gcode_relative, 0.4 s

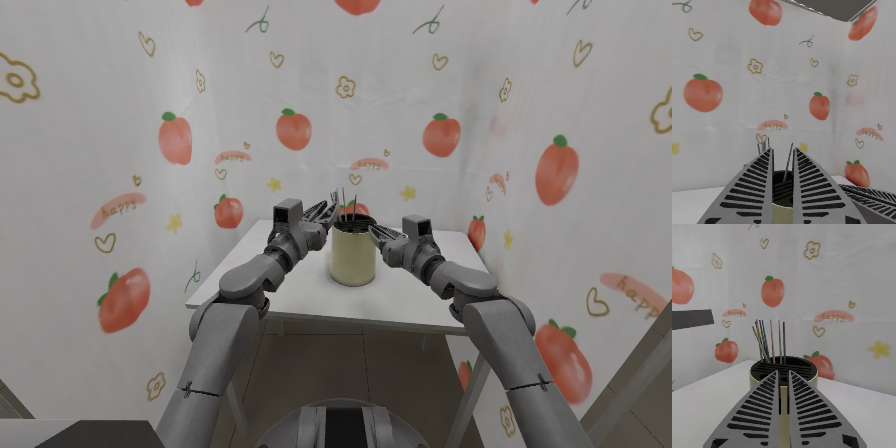R 432 -87 229, 91 40 -10, 40 -92 0, 10. L 420 39 306, 90 -42 9, -42 -90 7, 24. Base. Camera -241 25 594, 89 -1 -46, 0 -100 0

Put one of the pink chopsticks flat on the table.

T1 G91 G1 X0.0 Y0.0 Z0.0 A0.0 B0.0 C0.0 S9.1
T2 G91 G1 X0.0 Y0.0 Z0.0 A0.0 B0.0 C0.0 S24.1
M100 (base) 20.2 3.8 0.0
